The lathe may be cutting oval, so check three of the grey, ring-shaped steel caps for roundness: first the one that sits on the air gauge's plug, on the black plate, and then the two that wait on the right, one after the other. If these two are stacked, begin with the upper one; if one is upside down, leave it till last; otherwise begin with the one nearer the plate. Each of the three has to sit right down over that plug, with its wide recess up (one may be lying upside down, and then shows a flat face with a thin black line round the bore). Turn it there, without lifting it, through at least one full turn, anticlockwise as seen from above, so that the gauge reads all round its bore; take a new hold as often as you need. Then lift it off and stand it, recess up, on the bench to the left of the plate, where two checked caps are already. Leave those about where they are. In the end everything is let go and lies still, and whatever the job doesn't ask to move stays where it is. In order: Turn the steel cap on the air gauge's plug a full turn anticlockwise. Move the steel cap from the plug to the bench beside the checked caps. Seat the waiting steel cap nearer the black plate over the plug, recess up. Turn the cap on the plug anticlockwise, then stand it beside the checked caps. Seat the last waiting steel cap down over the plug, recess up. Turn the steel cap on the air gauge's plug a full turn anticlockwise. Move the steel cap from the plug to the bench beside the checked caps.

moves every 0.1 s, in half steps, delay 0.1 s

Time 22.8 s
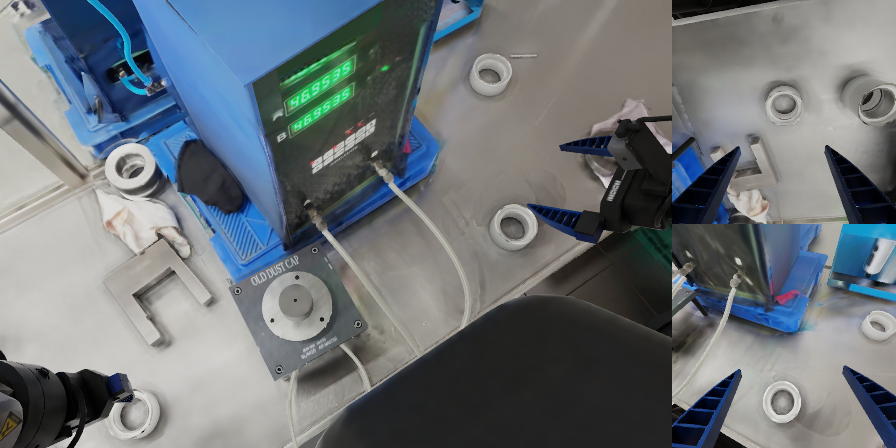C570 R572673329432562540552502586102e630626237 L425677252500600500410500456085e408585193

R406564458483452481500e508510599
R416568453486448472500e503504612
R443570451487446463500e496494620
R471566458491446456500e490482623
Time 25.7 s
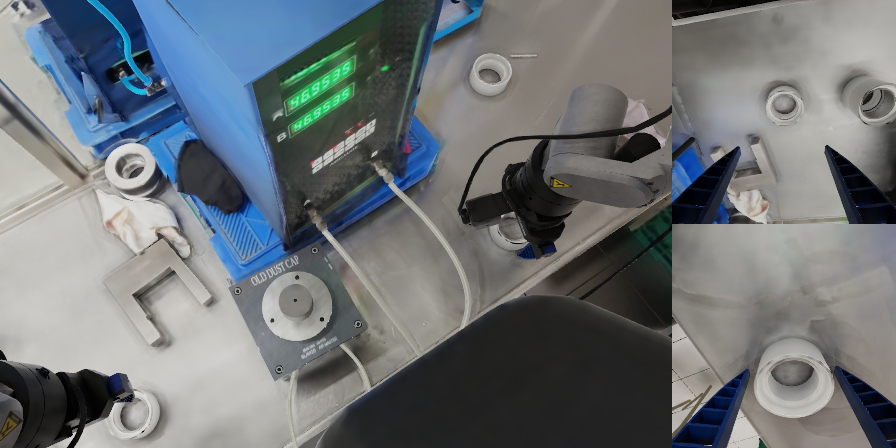C570 R574711324500600500479500598079e623613294 L425677252500600500410500456085e408585193

R500500500500500500481
R500500500500500500486
R500500500500500500486
R500500500500500500486
R490456497
R482412492
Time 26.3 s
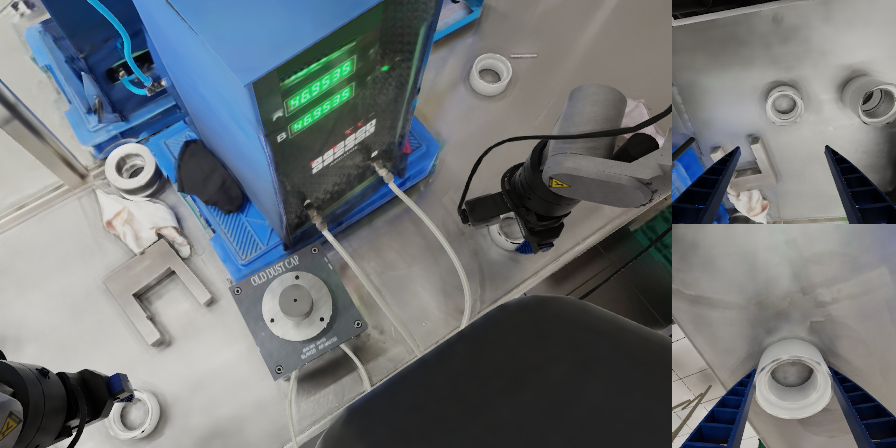C570 R573710324500600499479501598070e622611294 L425677252500600500410500456085e408585193

R459398491e493420524
R445406480e481438529
R436410475
R433410476
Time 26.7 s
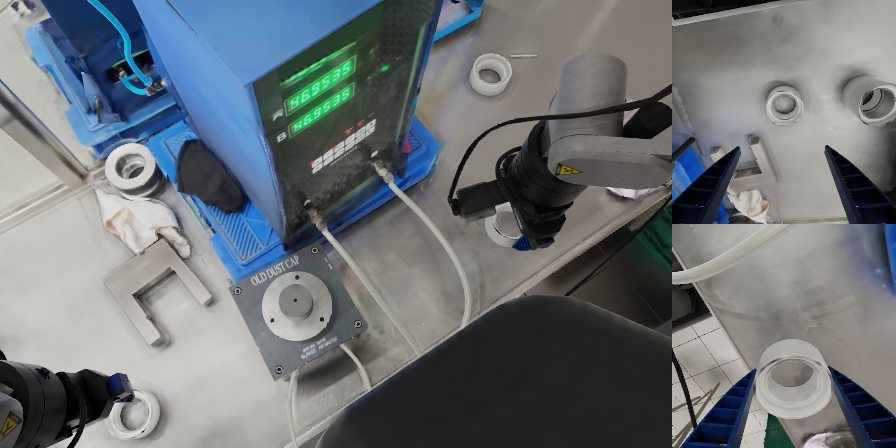C570 R565692319501600498480502598070e620600299 L425677252500600500410500456085e408585193

R429408478
R427408479504496505490e460472537
R427410479504496505490e452436540
R435408481
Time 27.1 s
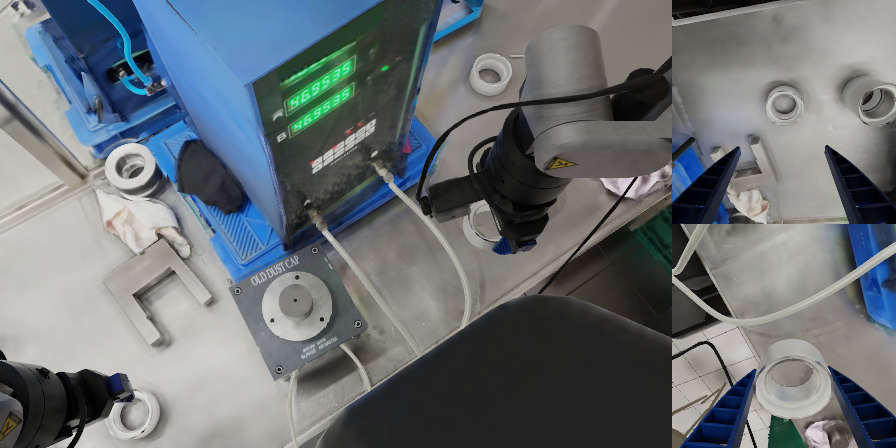C570 R551672312500600498480502598070e613596305 L425677252500600500410500456085e408585193

R460442493
R485478506
hold
hold
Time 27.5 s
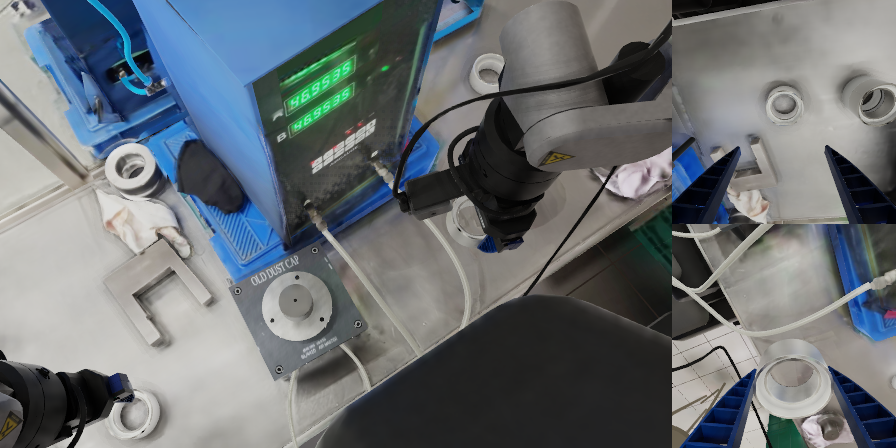C570 R546665311500600500479500598070e608590309 L425677252500600500410500456085e408585193

hold
R488500498499502502490e493504505
R457506491494506506490e476514518
R415510479488510514490e449526533
R379512466484514516490e422532545
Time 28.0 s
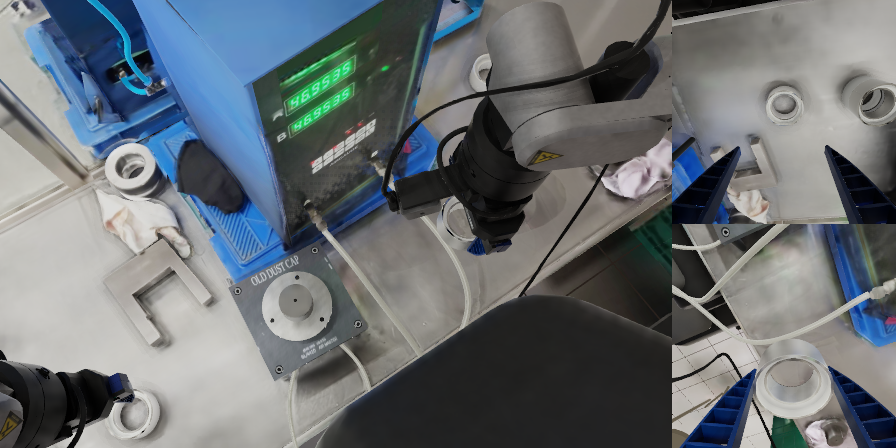C570 R540666310497600497482503598070e603591312 L425677252500600500410500456085e408585193

R358512454481514512490e389528550
R349512442484510507490e361514546
R353512435489510499490e343494533
R370514433498508492490e335476515
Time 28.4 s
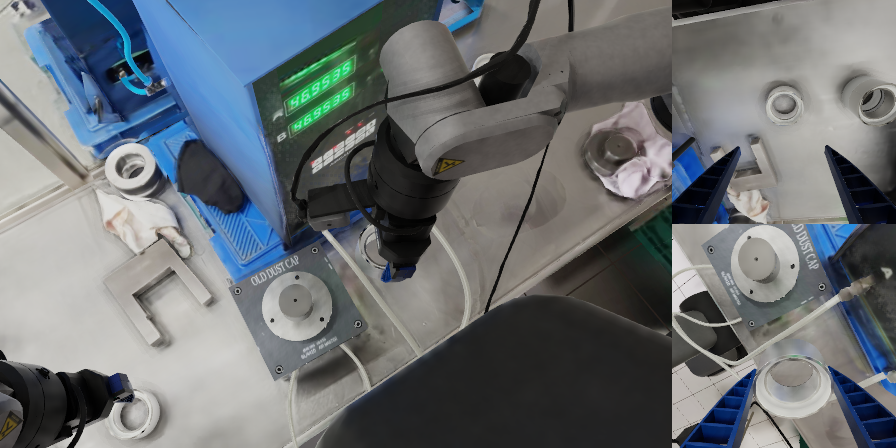C570 R508670298490598485494514599070e577594320 L425677252500600500410500456085e408585193

R389516444509508489490e341462493
R414518458514508487490e355454475
R434518474519508488490e379454466
R453514489519508490490e410462465
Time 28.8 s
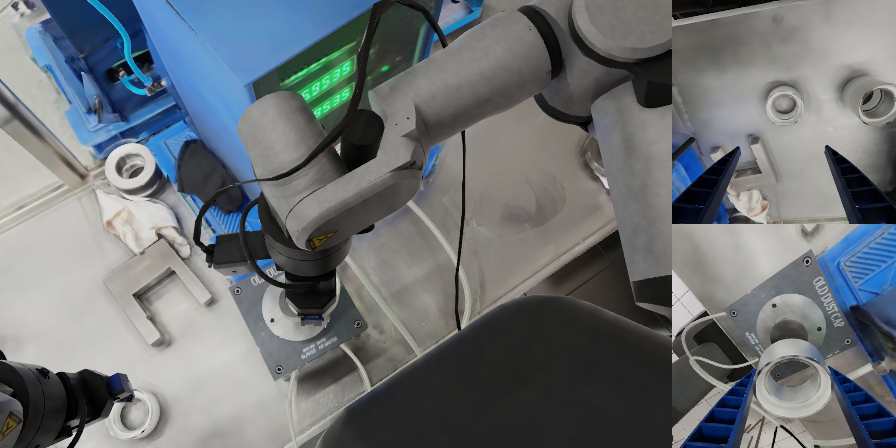C570 R490673289498600494503506600070e550588318 L425677252500600500410500456085e408585193

R471506495514504496490e446476474
R488502500507500499490e481490489
R496500500
hold
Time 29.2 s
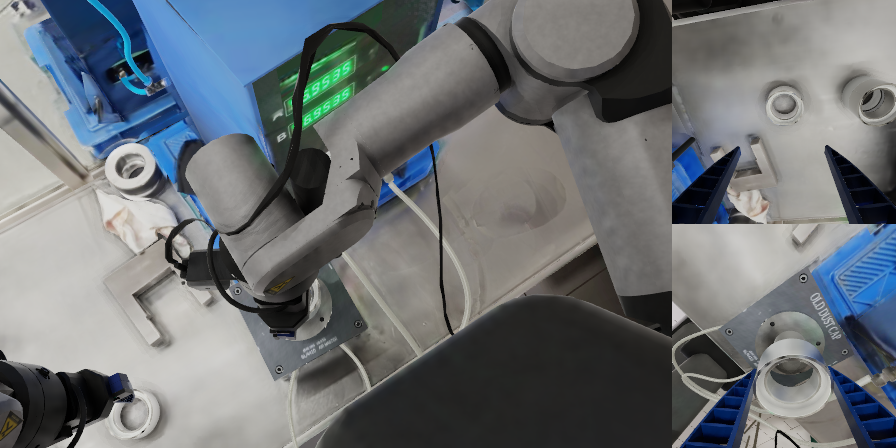C570 R487674288500600500504500600070e541585315 L425677252500600500410500456085e408585193

hold
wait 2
R500508500
R502516501
R504520500
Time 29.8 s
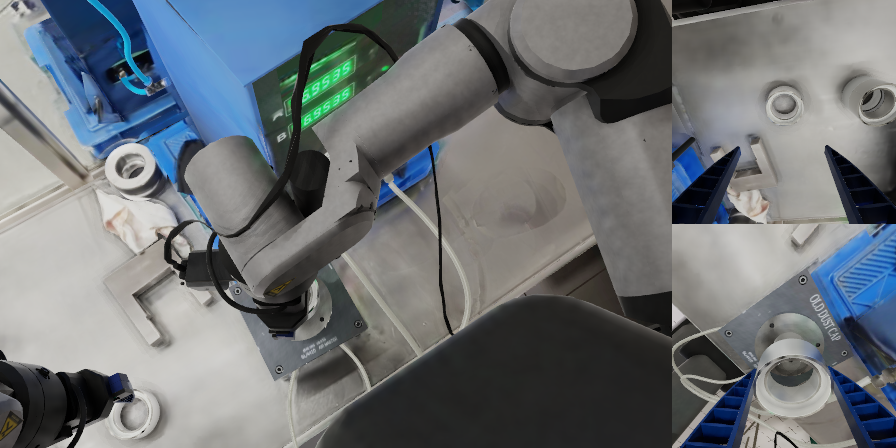C570 R486676289500600501504499600070e541584315 L425677252500600500410500456085e408585193

R504520500e496488495
R503522499e492484493
R502518501
R500518500
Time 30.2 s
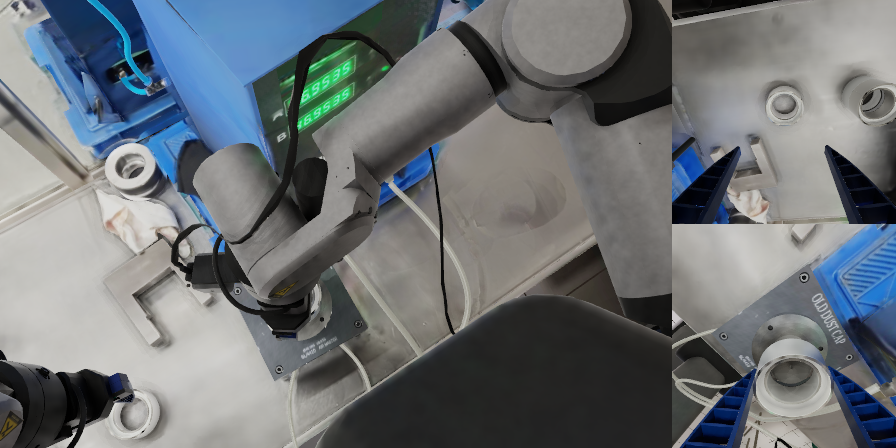C570 R487679288500600500505500600070e540584314 L425677252500600500410500456085e408585193

R500516500
R503516499
R501516498
R501514498
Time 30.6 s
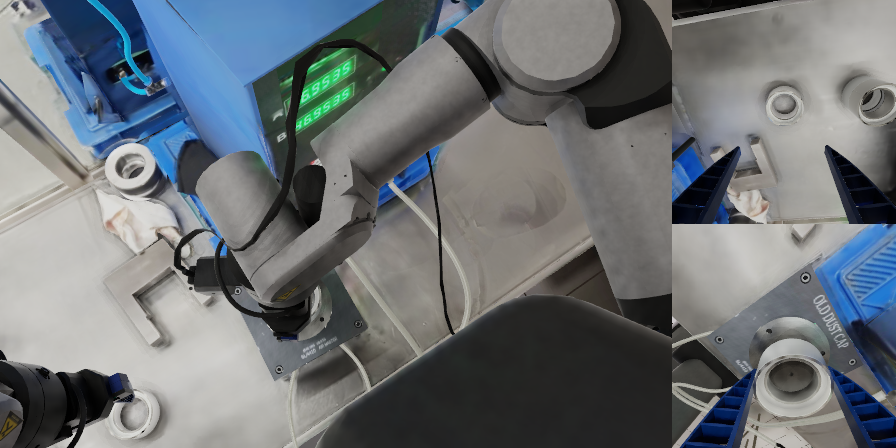C570 R487682288500600501504499600070e539585314 L425677252500600500410500456085e408585193

R501514498e495496497
R502512501e495496497
R501508503
R502508501
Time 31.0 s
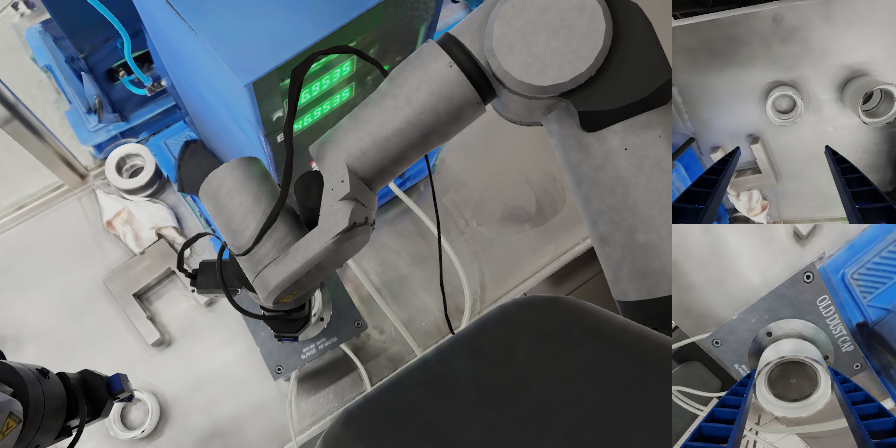C570 R487685288500600500505500600070e538585314 L425677252500600500410500456085e408585193

R500510500
R501510498
R501508498
R500508500
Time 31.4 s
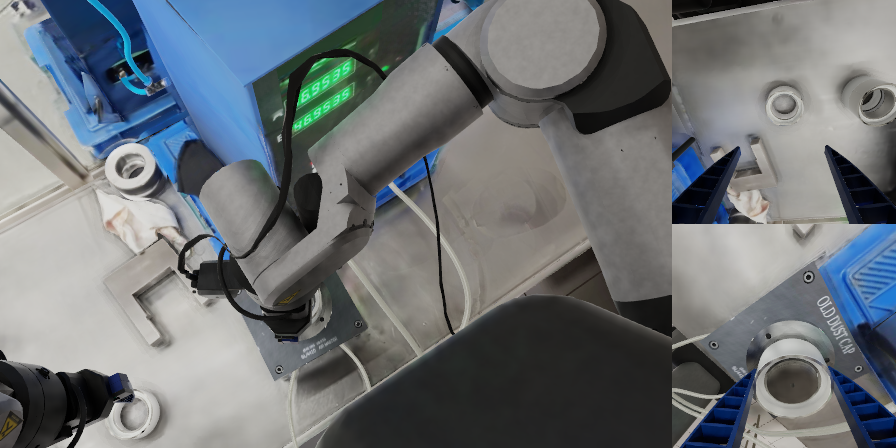C570 R487686288500600501504499600070e538586314 L425677252500600500410500456085e408585193

R500508500
R500508500
R501508498
R501510498
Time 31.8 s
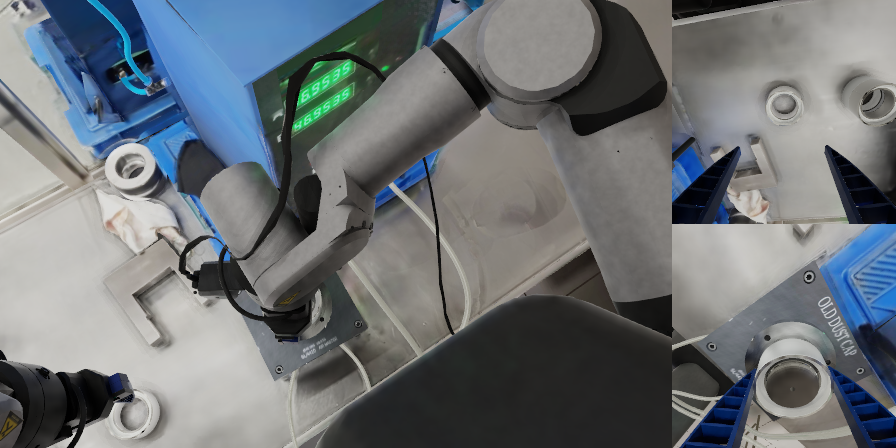C570 R487687288500600501504499600070e538586314 L425677252500600500410500456085e408585193

R501510498
R501508498
R501508498
R500500500
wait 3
R500502500500452500504
R500502500500406500500
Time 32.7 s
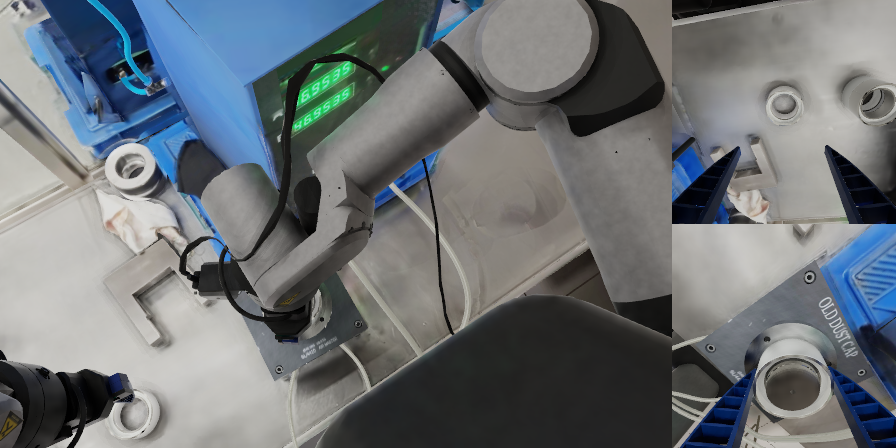C570 R487688289500600501497499600070e537587314 L425677252500600500410500456085e408585193

R504500498501394498500
R504500498499392497500
R502502497498390499500
R499502497500392500500
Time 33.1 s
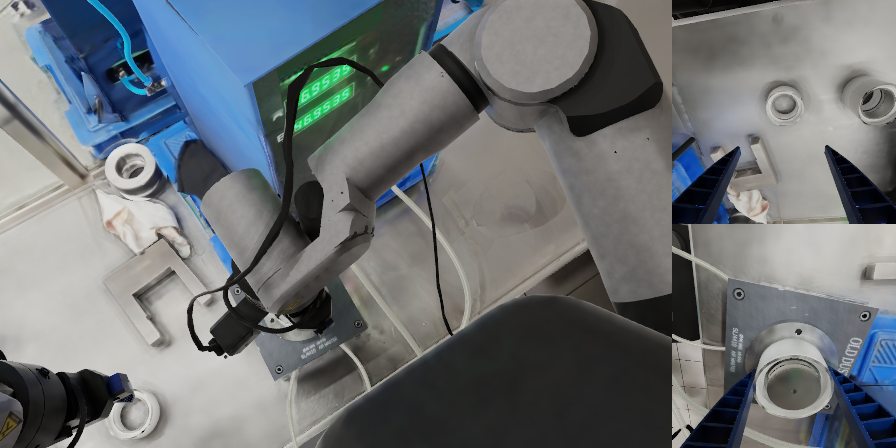C570 R487688289500600500426500567069e538587314 L425677252500600500410500456085e408585193

R502502497500392500500
R504502498498392499500
R504500498498394499500
R504500498500392500500
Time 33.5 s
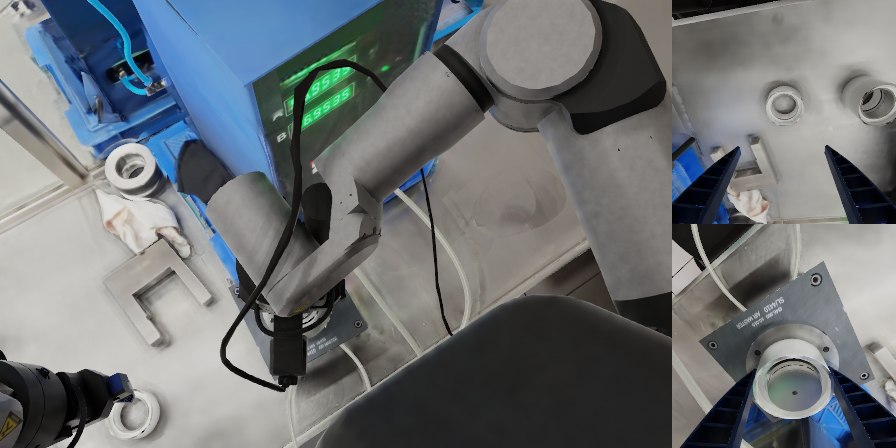C570 R486688289500600500400500490069e539588314 L425677252500600500410500456085e408585193

R502502497500392500500
R504502498500392500500
R504502498498392499500
R504502498499394497500
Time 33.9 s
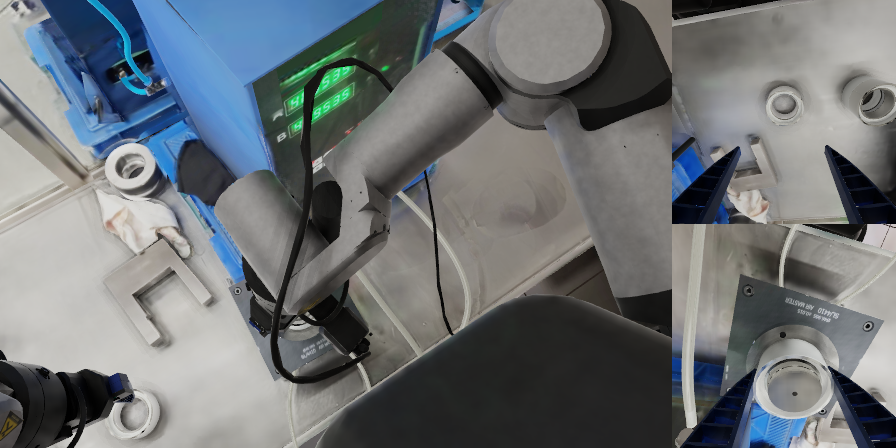C570 R486688288500600500441500419069e541588315 L425677252500600500410500456085e408585193

R505502498501394498500
R504502500500392500500
R504502500498392499500
R503502499498394499500
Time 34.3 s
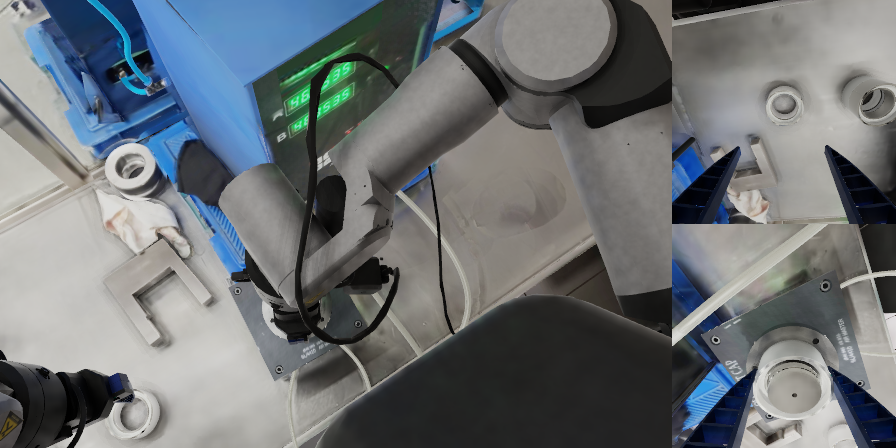C570 R487688288500600500521501402069e542589316 L425677252500600500410500456085e408585193

R503502499500442500514
R503502499500488500511
R503500499500500500506
hold
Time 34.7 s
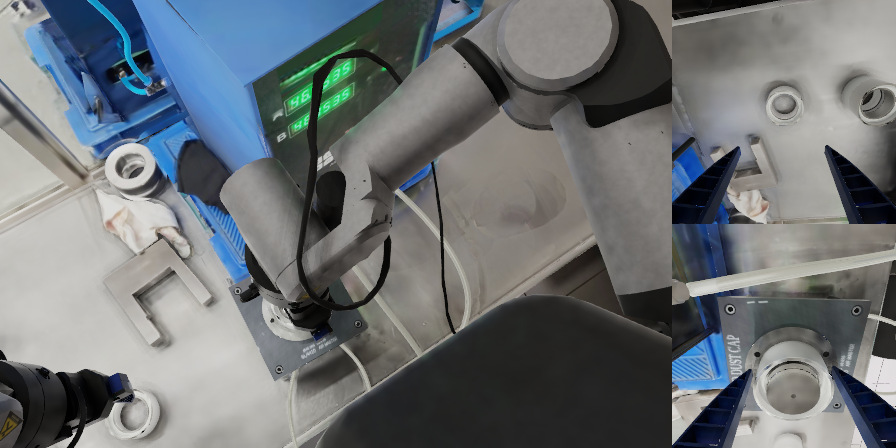C570 R487688288500600500554500416080e543589316 L425677252500600500410500456085e408585193

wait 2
R500452500500500500506
R500404500500500500506
R516390495
R541402484
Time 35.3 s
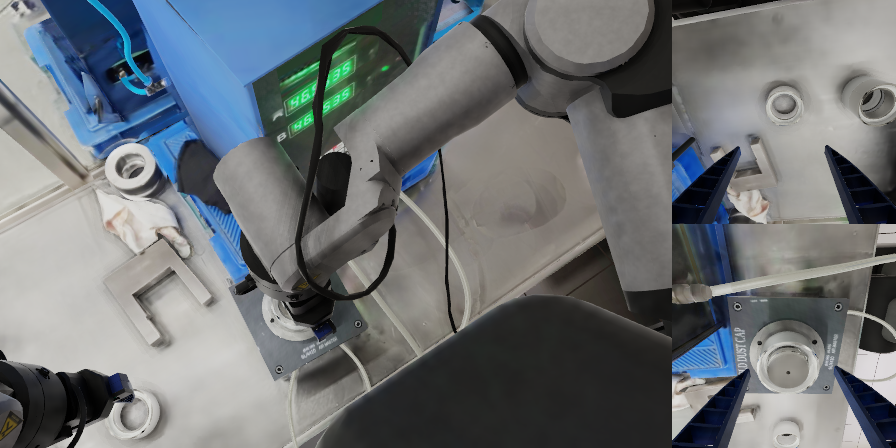C570 R488676288500600499553499415085e545583316 L425677252500600500410500456085e408585193

R532444488
R505482498
hold
hold
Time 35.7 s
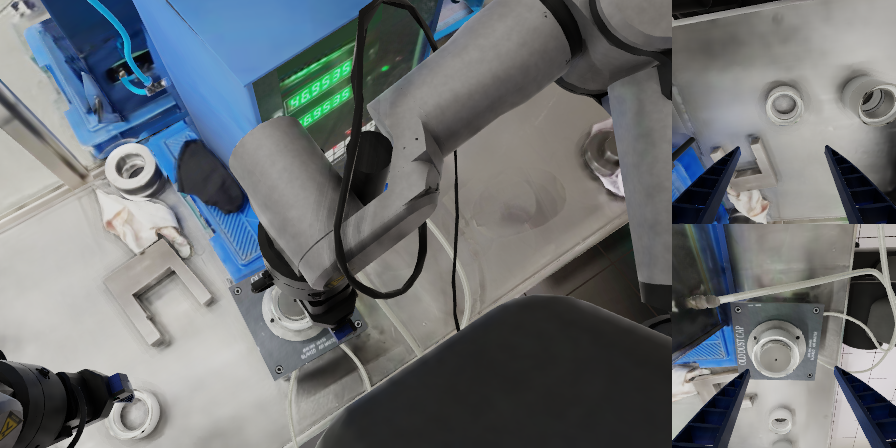C570 R493667286500600500554500416085e551577316 L425677252500600500410500456085e408585193

R500500500498502499500e500502500
R501498498496508500500e507508504
R499498497492518502500e517518510
R500498496488530505500e531528515
R502498497483538506500e540536518
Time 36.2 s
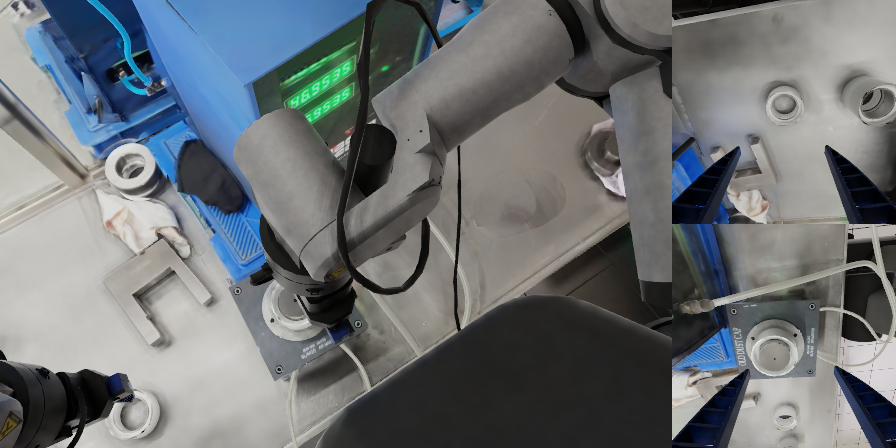C570 R493666286498600495542497409085e554580318 L425677252500600500410500456085e408585193

R507496499480544507500e552540518
R510496506478552506500e559546517
R513496514477558503500e567550512
R519496523476566502500e576550508
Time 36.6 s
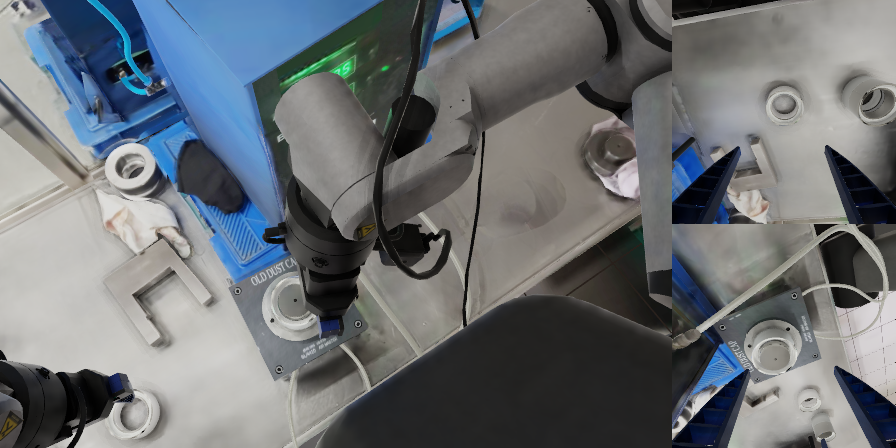C570 R494665287489598483506484402085e566589321 L425677252500600500410500456085e408585193

R527496534475572500500e584548502
R540500543476574498500e591544494
R548504550478578494500e593540486
R560508557480582491500e592532479
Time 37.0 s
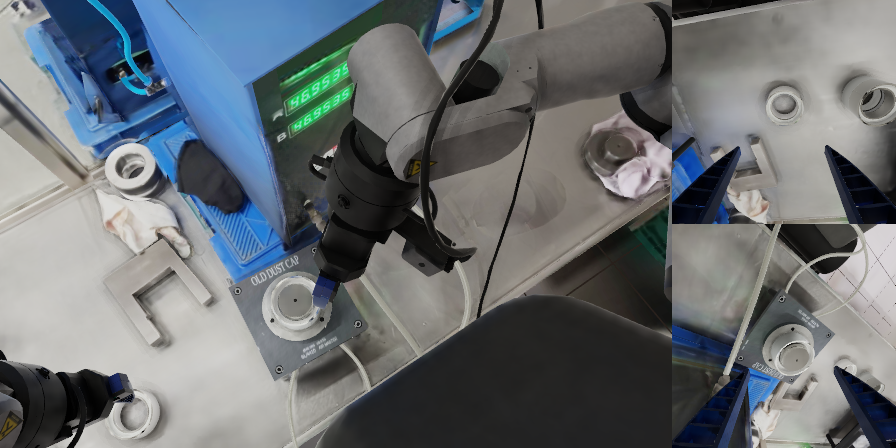C570 R501664295479595476454468417085e583597320 L425677252500600500410500456085e408585193

R569508560483582490500e595522471
R582510562486582488500e591510464
R590512560488580484500e584500461
R597512555490578481500e576490460
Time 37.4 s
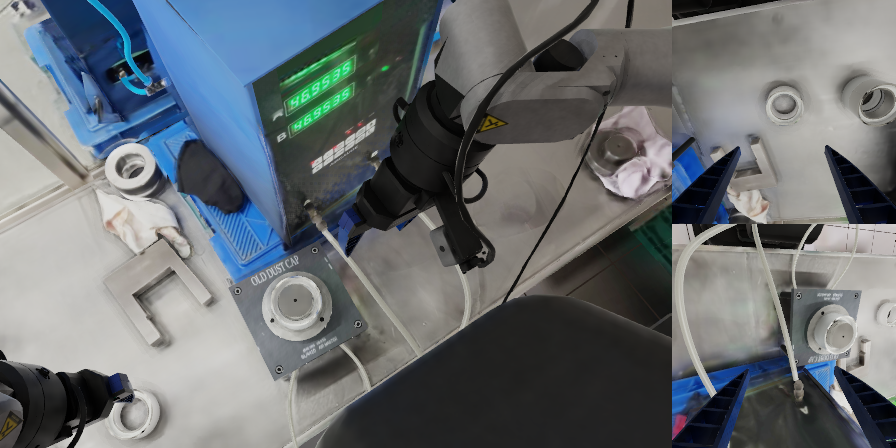C570 R514666307473594480417467456085e599600315 L425677252500600500410500456085e408585193

R600510550493574480500e568480458
R601506546496568479500e558474459
R598504537498564478500e547468462
R592502532500560479500e538464466
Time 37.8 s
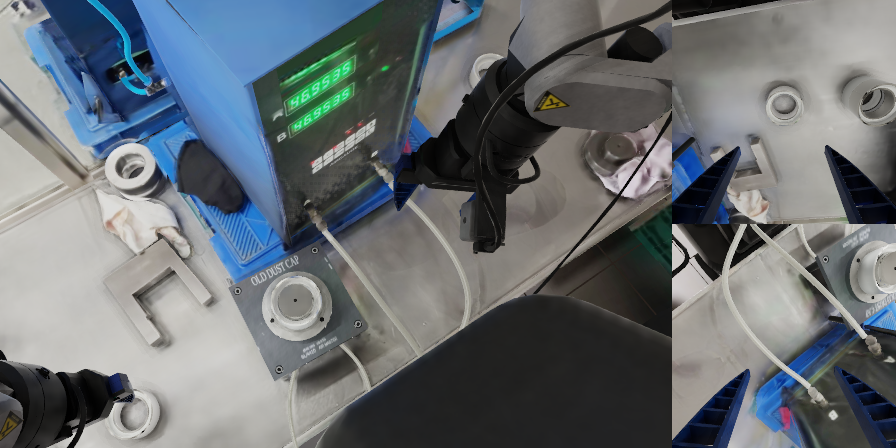C570 R534667317478597489402479507085e612596307 L425677252500600500410500456085e408585193

R585500525503552479500e528462470
R576496520505544480500e521464475
R566494514503538483500e515466478
R554496510503532486500e510470483
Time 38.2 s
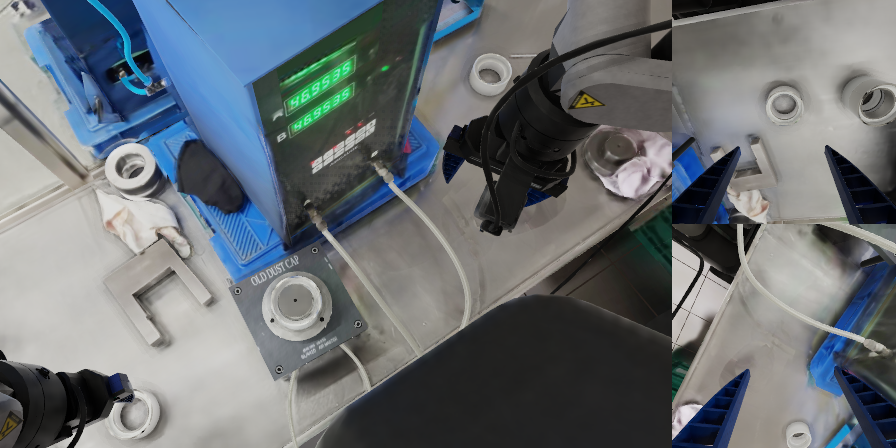C570 R550666322489599497410492543085e617589301 L425677252500600500410500456085e408585193

R543496506502524488500e504476489
R530498503503516490500e502482492
R517498503501510494500e500488496
R507500499e501496498
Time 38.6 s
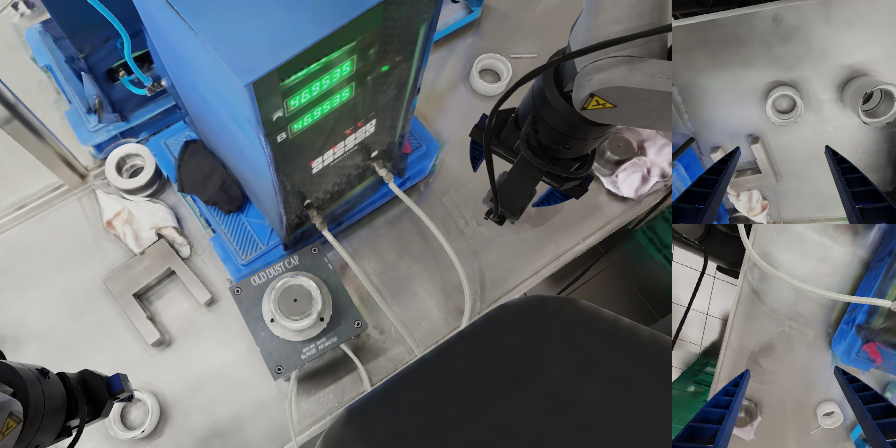C570 R558665324497600500418497557085e618584299 L425677252500600500410500456085e408585193

hold
hold
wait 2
L504500505500504500500e499500506
L515500522500514500500e500504525
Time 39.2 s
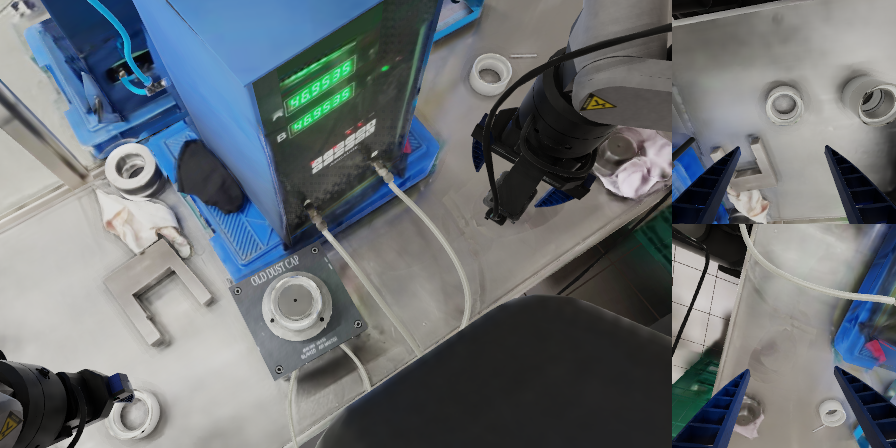C570 R558665324498600500418498557085e618584299 L426677252500600500410500457085e408585195

L532498546502526501500e501506551
L549496567502538501500e504508574
L567496581502550501500e511510594
L584494587503556499500e521512604
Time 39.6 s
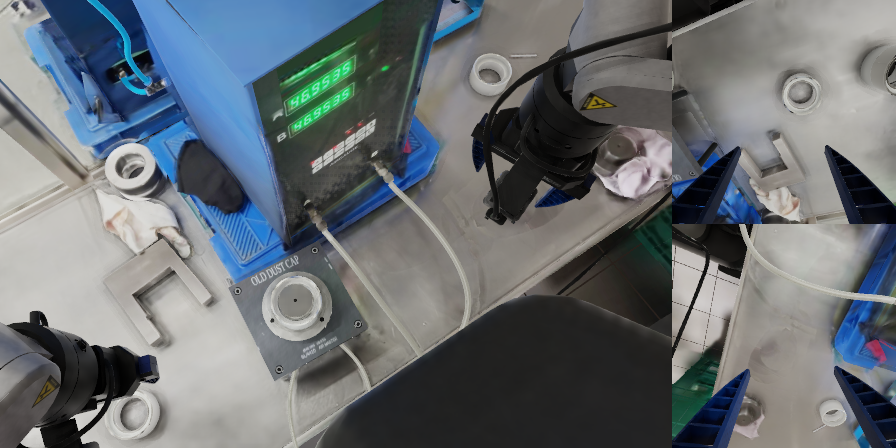C570 R558665324498600500418498557085e618584299 L433677262500600500402500478085e409587205

L600494587503562499500e534510611
L614494583502564501500e545510615
L623494572502564501500e559510611
L627494560500564500500e566508602
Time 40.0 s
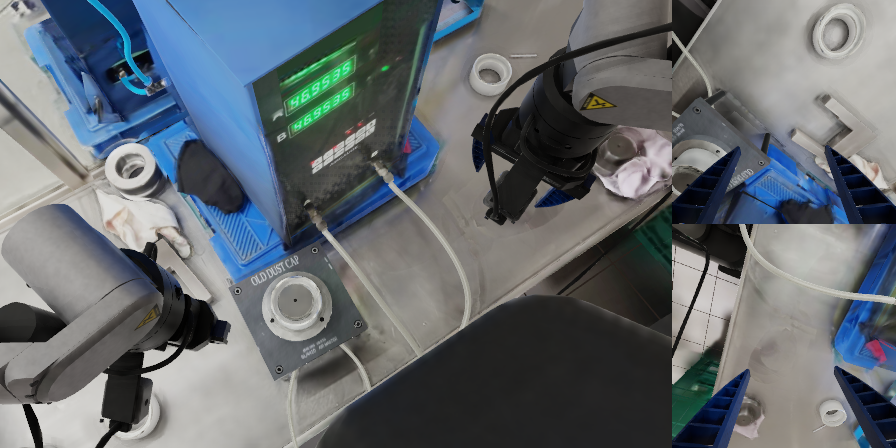C570 R558665324498600500418498557085e618584299 L454677279500600500403500523085e417589227

L624496545500558500500e571508591
L615496533502552501500e569506576
L597498520500544500500e561506558
L571498513499532502500e550504542
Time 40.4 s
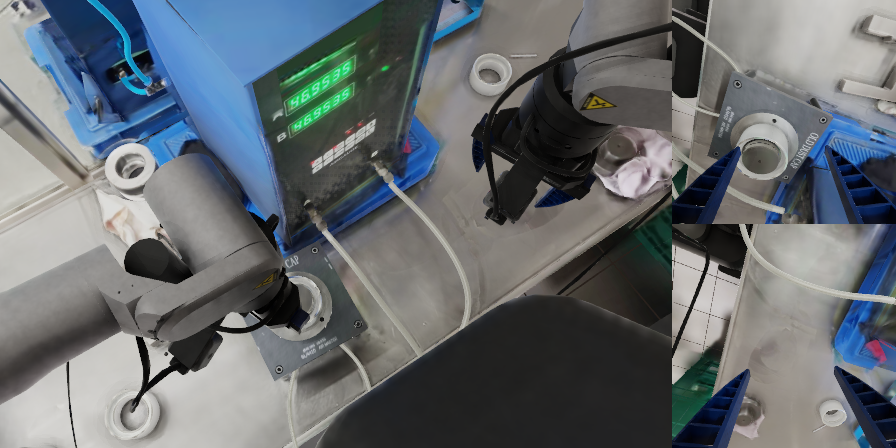C570 R558665324498600500418498557085e618584299 L479677287500600500420500560085e430591245

L543498506499518502500e530502524
L517498503500506500500e511498509
hold
hold
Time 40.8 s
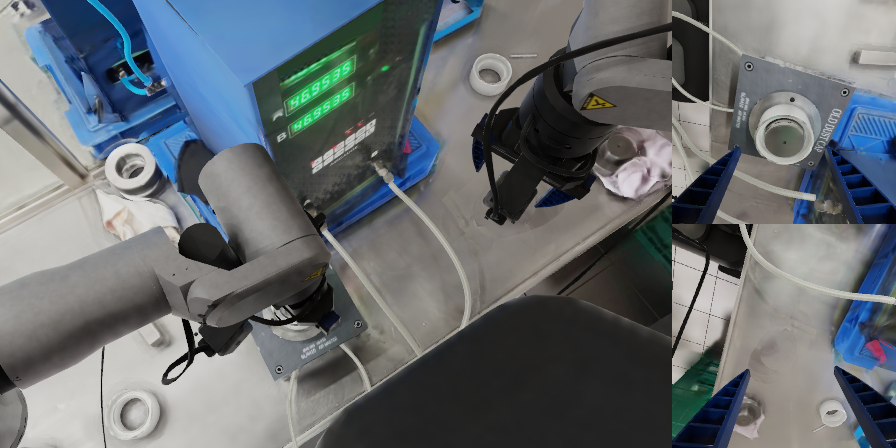C570 R558665324498600500418498557085e618584299 L487677288500600499428500569085e436592250

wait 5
L499512502
L499526502
L499534497
L500532496e507494504
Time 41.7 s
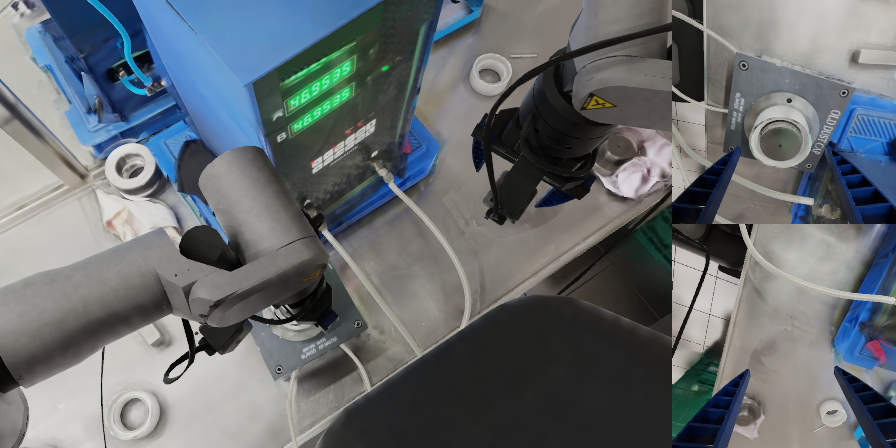C570 R558665324498600500418498557085e618584299 L486679289500600500427500569085e436592250

L502528497e509488505
L498520499
L500516500
L500514500
